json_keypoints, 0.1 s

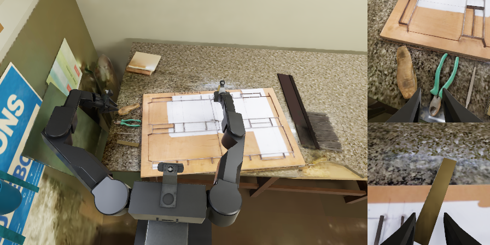R 781 -256 28, 76 13 -64, 14 -99 -3, 35. L 538 368 138, 27 -66 -70, -93 -37 -1, 27. Camera -184 -46 1088, 56 1 -83, 5 -100 2
{"right": {"points": [690.1, -270.9, 105.4, 776.9, -228.8, 29.0, 784.5, -283.1, 27.4]}, "left": {"points": [505.3, 447.1, 222.1, 516.0, 359.4, 137.6, 559.5, 376.8, 138.0]}}

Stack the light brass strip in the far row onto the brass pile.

{"right": {"points": [692.4, -267.1, 110.1, 779.3, -229.7, 31.2, 784.1, -285.4, 29.8]}, "left": {"points": [505.2, 446.9, 222.2, 515.3, 358.9, 137.7, 560.1, 376.9, 138.1]}}
